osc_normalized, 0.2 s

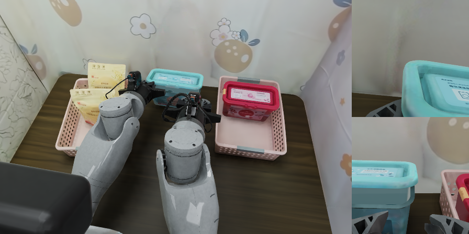R 469 -102 157, 91 -1 -41, -1 -100 0, 37. L 556 62 122, 91 -6 -41, 2 -99 17, 2. Camera 47 -128 703, 54 11 -83, 18 -98 -2

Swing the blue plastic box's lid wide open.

[0.090, 0.002, -0.010, -0.015, 0.015, -0.015, 0.05, 0.000, 0.000, 0.000, 0.000, 0.000, 0.000, 1.00]
